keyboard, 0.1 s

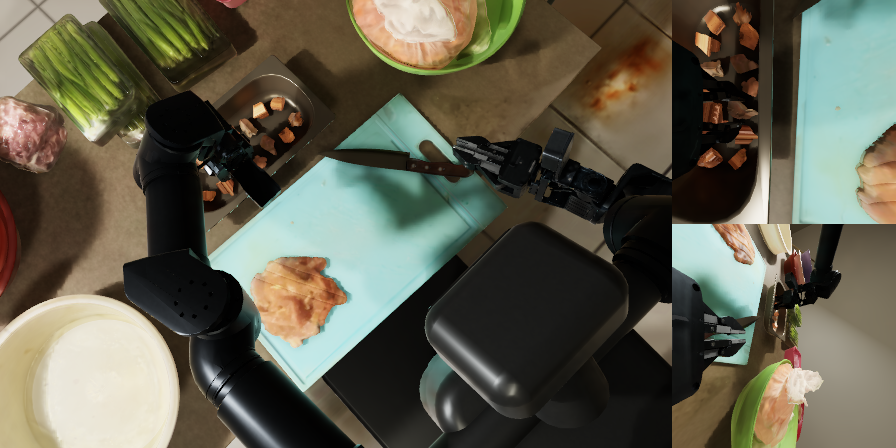R 217 880 268, -85 28 44, 47 6 88, 9. L -197 994 269, -4 100 2, -73 -1 -68, 34. Camera 1012, 0 99 16, 100 0 0

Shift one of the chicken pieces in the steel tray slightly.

L> z7
